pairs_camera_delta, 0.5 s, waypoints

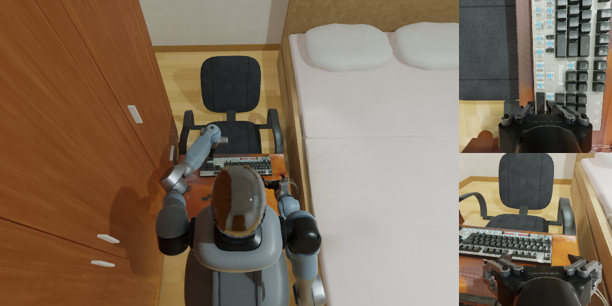R 234 125 1494, -13 -42 90, 99 -14 8, 104. L -117 31 1659, -8 45 89, 0 89 -45, 22. Camera 1526, -1 -46 -89

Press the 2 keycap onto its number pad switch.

L: position x=+10 y=+9 z=-30 rotation rx=+6.1 ry=-3.8 rz=-3.2 grip=+5
